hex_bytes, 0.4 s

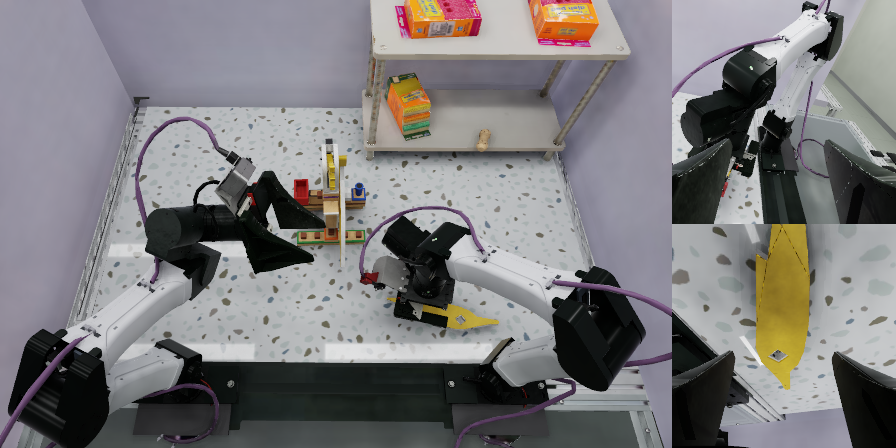R 215 896 320, 4 100 2, 25 -3 97, 79. L -35 614 322, 96 -25 -10, -19 -35 -92, 76. Camera 961, 0 87 49, 100 -1 0

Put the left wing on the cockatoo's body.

7FA8047FE8008008001347F37F97FA8077F57F61FA
